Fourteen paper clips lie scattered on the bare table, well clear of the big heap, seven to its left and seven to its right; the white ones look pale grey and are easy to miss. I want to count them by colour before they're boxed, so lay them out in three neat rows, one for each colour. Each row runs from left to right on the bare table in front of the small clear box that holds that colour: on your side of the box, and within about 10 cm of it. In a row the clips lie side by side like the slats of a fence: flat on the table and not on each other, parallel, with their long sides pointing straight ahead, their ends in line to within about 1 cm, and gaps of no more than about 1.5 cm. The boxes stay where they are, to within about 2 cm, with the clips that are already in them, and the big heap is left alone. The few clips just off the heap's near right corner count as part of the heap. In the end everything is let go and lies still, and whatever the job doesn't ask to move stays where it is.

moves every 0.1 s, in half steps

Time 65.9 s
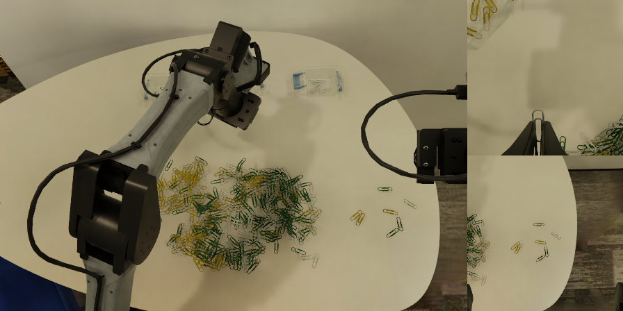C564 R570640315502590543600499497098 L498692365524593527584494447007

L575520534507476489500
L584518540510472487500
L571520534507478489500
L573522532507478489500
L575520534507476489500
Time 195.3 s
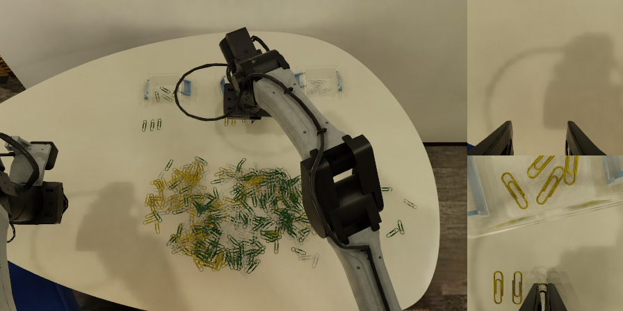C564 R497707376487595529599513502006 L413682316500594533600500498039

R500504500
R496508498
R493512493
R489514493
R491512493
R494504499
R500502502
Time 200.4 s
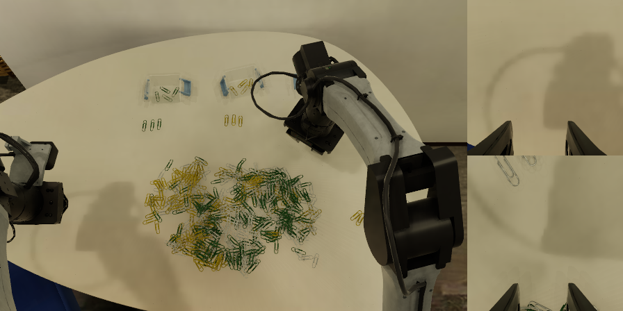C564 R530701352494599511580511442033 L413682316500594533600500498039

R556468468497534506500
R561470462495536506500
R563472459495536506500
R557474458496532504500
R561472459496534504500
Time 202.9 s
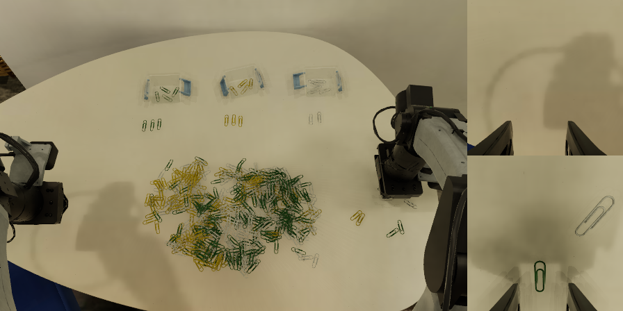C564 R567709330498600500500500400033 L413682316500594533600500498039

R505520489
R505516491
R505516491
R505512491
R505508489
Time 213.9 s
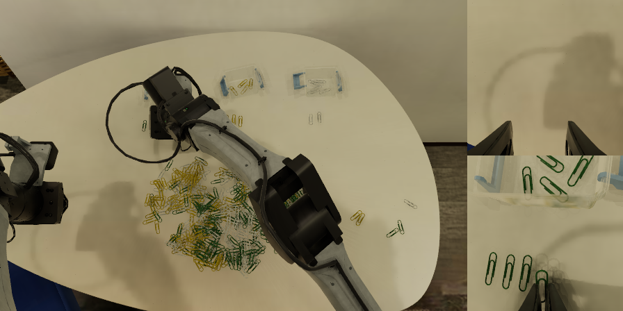C564 R455708370464582545593533516007 L413682316500594533600500498039

R496498504
R496500504
R496500504
R496500504
R496500504
R496500504
R496502502504498502506
R496504502504498502506
R496506502
R493496505
R496476504
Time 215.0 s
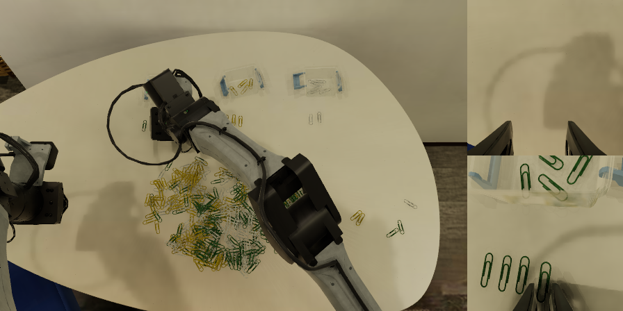C564 R455709370464582545593533516012 L413682316500594533600500498039

R496458502
R517440490496504502500
R539422478490510503500
R562420469487516505522
R577420458485520506522
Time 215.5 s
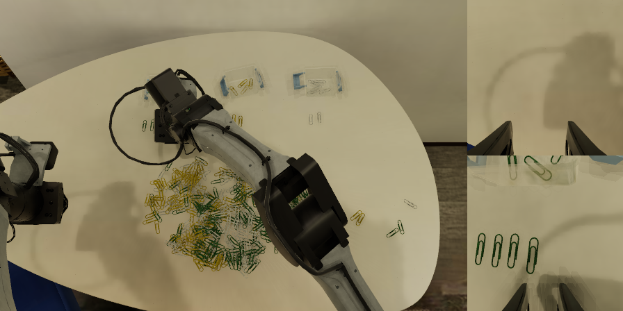C564 R460707365467585541595531512027 L413682316500594533600500498039

R585428461485522508512
R565440477491518509500
R563456475489518509500
R564464467487518509500
R575464458485520508500
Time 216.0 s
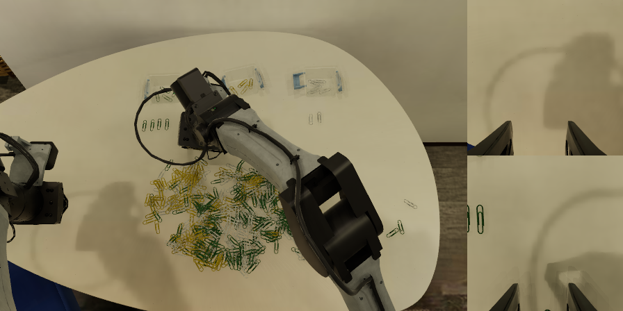C564 R474704358472590535595530498033 L413682316500594533600500498039

R559456474491518509500
R559450476493518509500
R562456471493518509500
R575464456487520507500
R560464468491518507500
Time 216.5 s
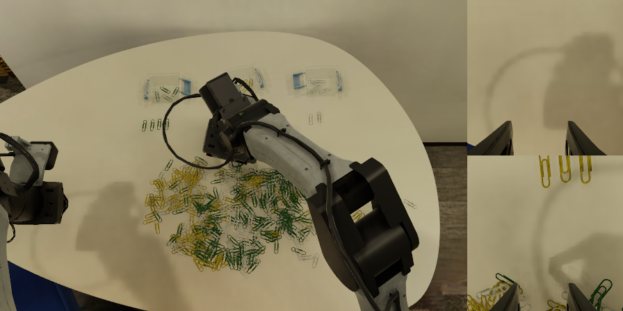C564 R488702351476592530594529486033 L413682316500594533600500498039

R561462473491518507500
R564466465489520505500
R580470455485522504500
R565470463489518505500
R565470463489518505500
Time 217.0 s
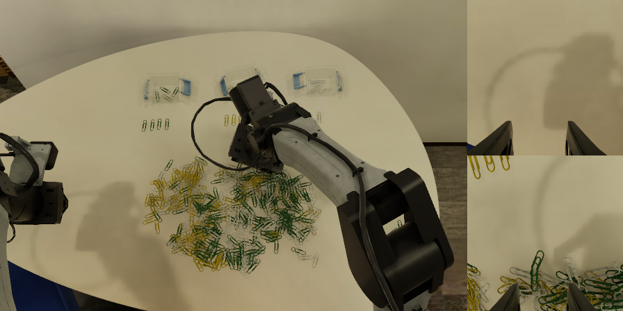C564 R501701345479594526592528473033 L413682316500594533600500498039

R565474459489520505500
R578476450486522502500
R563476461490518503500
R563474461490518503500
R565478457488520503500
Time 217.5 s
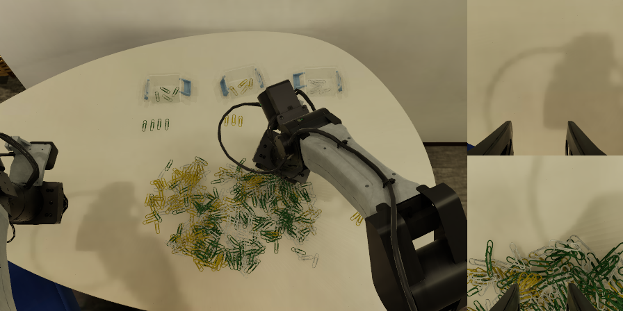C564 R513700339483596522589525462033 L413682316500594533600500498039

R578480446484522500500
R565480457488518501500
R563480455488518501500
R566482451488520501500
R579484442486522498500
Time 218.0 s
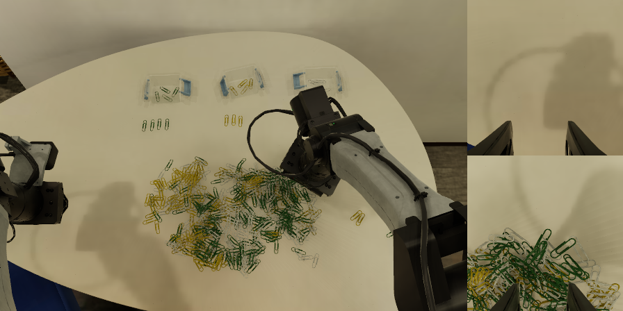C564 R526699332487598517584520450033 L413682316500594533600500498039

R564482453488518499500
R562482453488518499500
R566486449488518499500
R581488443486522498500
R564486451488518499500
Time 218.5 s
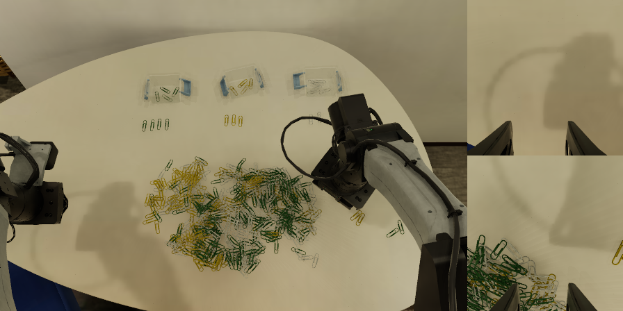C564 R540698325490599512577515438033 L413682316500594533600500498039

R562484451488516497500
R564486447488516497500
R577488438485518494500
R566488447489516495500
R562492447489514493500
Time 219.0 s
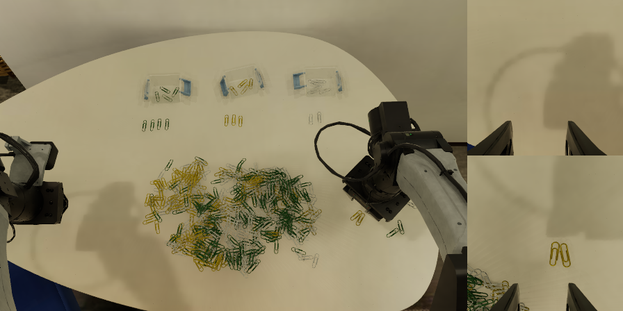C564 R553698319493600507569510428033 L413682316500594533600500498039

R567498443487514492500
R573500440487516492500
R562496451489514493500
R545506455491514495500
R534512462491516495500
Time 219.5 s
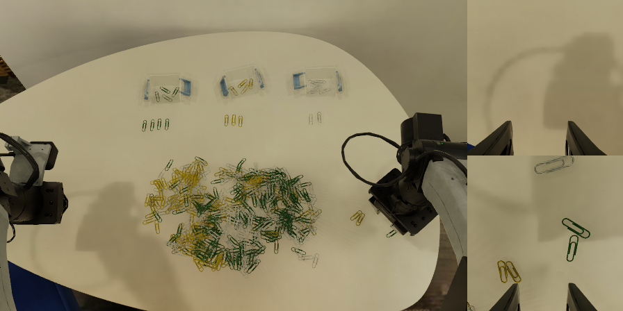C564 R564700312497600501562503421033 L413682316500594533600500498039

R532518463491518495500
R527512475494516495500
R518512486498512496500
R509516489498510498500
R507518491498508498500
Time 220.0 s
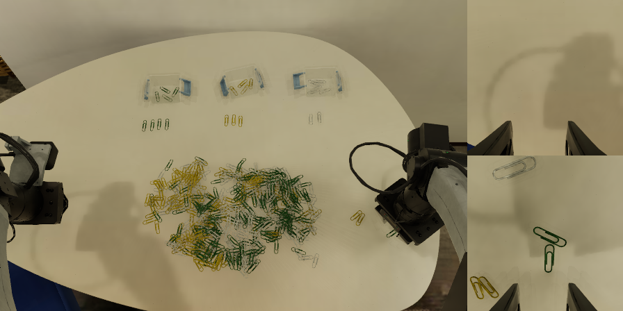C564 R567704309499600499558500418033 L413682316500594533600500498039

R505512491498508498500
R505514491498508500500
R505514491496506500500
R505514491496506500500
R505514489496506500500
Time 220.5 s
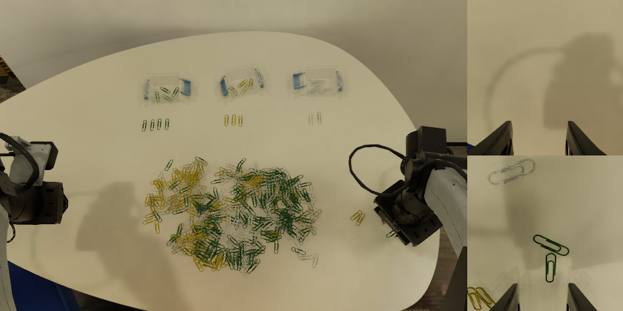C564 R567706309499600500557500418033 L413682316500594533600500498039

R503514488496506500500
R503510488496506500500
R505506489496506500500
R505504489496506500500
R504502486496506500500
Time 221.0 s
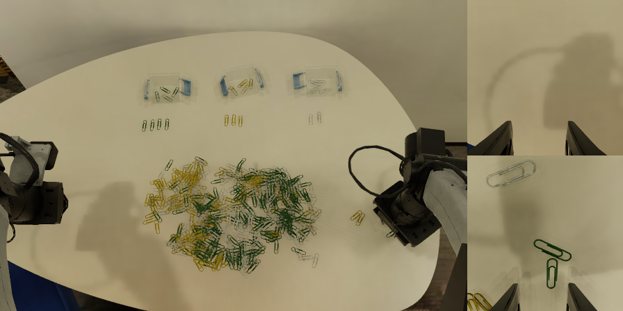C564 R567707310499600500557501418033 L413682316500594533600500498039

R504502486496506500500
R504502484496506500500
R504502486496504500500
R504502486496504500500
R504500486496504500500
R504500486496504500500
R504500486496504500500
R504500486496504500500
R504500486496504500500
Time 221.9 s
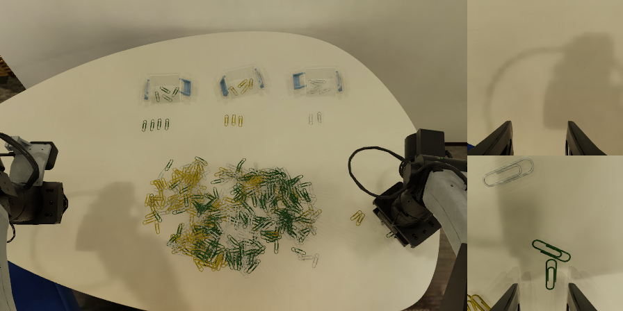C564 R567708309499600500556500417033 L413682316500594533600500498039

R503500488496504500500
R503498490
R501496492
R501496492
R501496492
R501496492
R501496492
R501496492
R499498494
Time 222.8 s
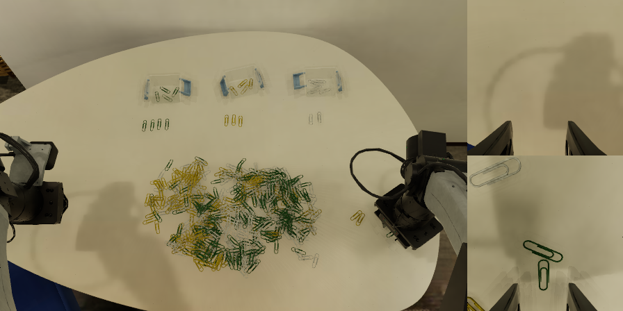C564 R568708308499600498555499417033 L413682316500594533600500498039

R498496498
R498496500
R500498500
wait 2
R500502502
R498508502
R498514502
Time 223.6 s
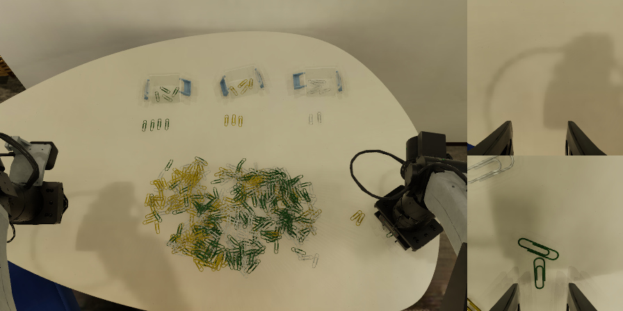C564 R567708307499600497555498416033 L413682316500594533600500498039

R500518504
R499518508
R501520510
R499520510
R499520508
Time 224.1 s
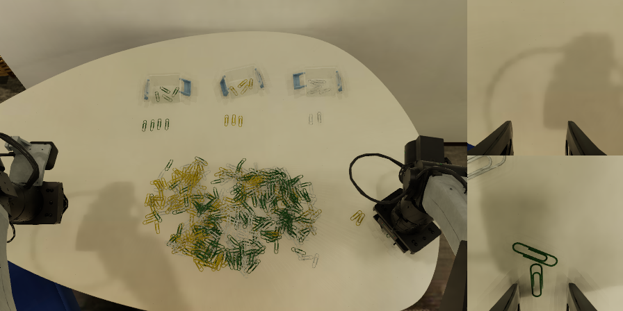C564 R567710307499600498555498416033 L413682316500594533600500498039

R499516508
R499514508
R499514508
R499514508
R499514506
R499514506
R499514506
R499514506
R499514506
R500514504
R500514504500500500474
R500514502500500500474
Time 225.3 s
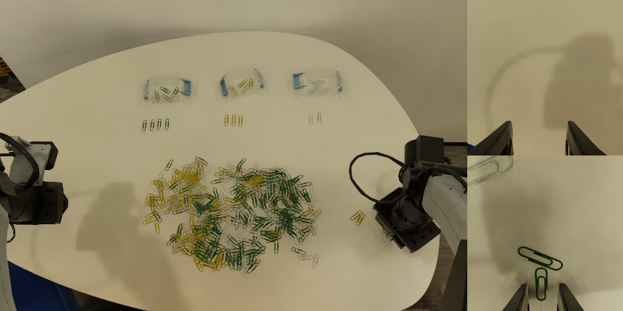C564 R568711308500600499555500416014 L413682316500594533600500498039

R500514498498500500486
R498512498
R498514496
R498512498
R498512498
R498512498
R498512498
R498514498
R500492504506500499500
R501472510512500497500
R502456516521500496500
R503442525527500495500
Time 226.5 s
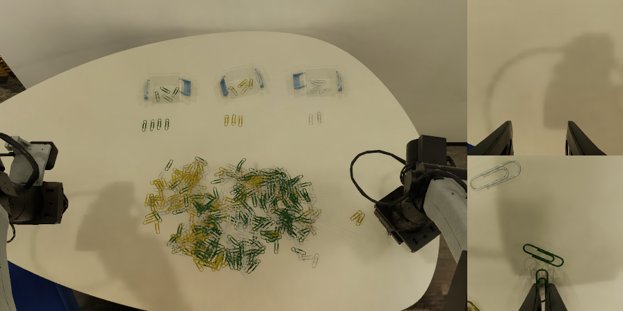C564 R568708309501600505555504416007 L413682316500594533600500498039

R502444518521500496500
R501454510512500497500
R499470506
R501476508
R501476512
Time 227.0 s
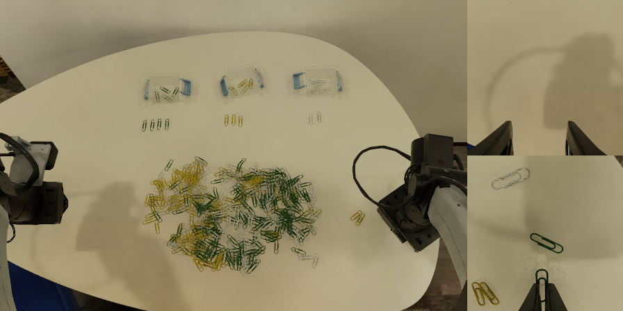C564 R568704309502600509555506416007 L413682316500594533600500498039

R502476516506500499500
R502476518508500499500
R502476518508500499500
R502478516508500499500
R502478516508500499500
R502478518508500499500
R502478518508500499500
R502478516508500499500
R502478518508500499500
R502478516508500499500
R502478516508500499500
R502478516508500499500
R502478518508500499500
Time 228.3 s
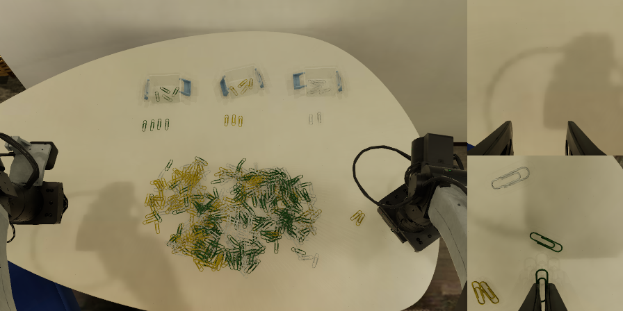C564 R568703309502600509555506416007 L413682316500594533600500498039

R502478518508500499500
R502480516508500499500
R501484512
R501486510
R501486510
R501488510
R501488510
R501488510
R501488510
R498476514506494501500
R496464516506488501500
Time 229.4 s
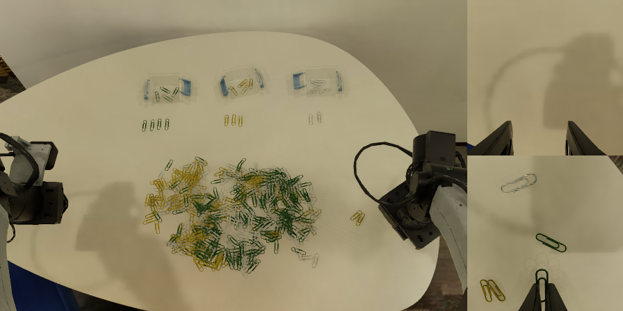C564 R568701310502599511555508417007 L413682316500594533600500498039

R480450538508478503500
R462444554508470505500
R444458566507470507500
R430484567503470508500
R427506560499472508500
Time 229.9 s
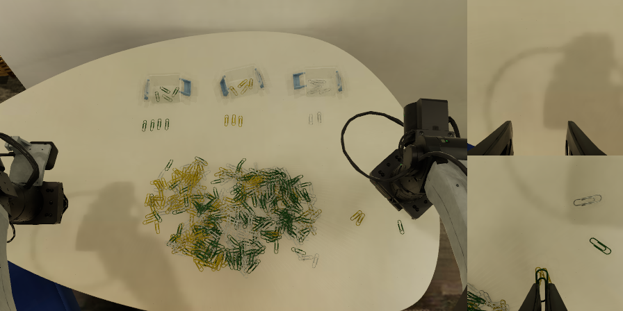C564 R562691322500598519566514426007 L413682316500594533600500498039

R445512540497480508500
R445508546501482506500
R438506551505482507500
R424506564505478507500
R440508552505484507500
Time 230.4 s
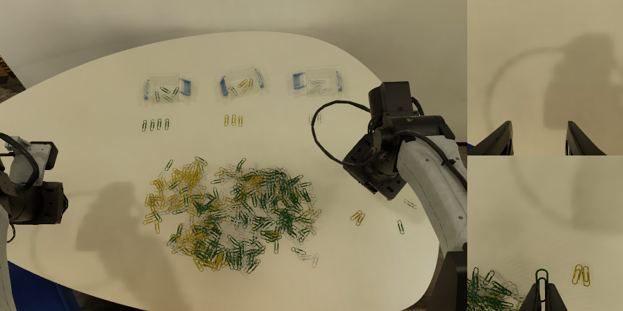C564 R551692330496598518574516435007 L413682316500594533600500498039

R440506554507484507500
R434506553509484507500
R418506563509480507500
R434508553509484507500
R432508551509486507500
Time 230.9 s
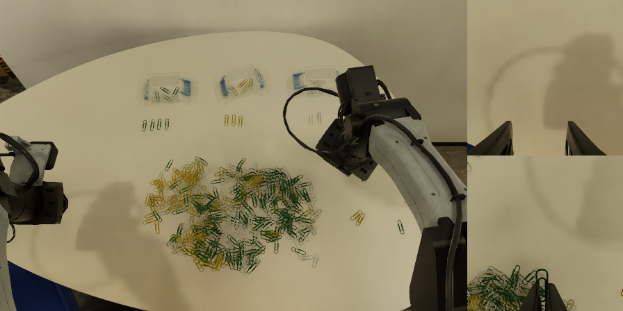C564 R540692339492597522580520443007 L413682316500594533600500498039

R428508548509484507500
R411506558509480507500
R428508548509484507500
R429508544509484507500
R425510542509484505500
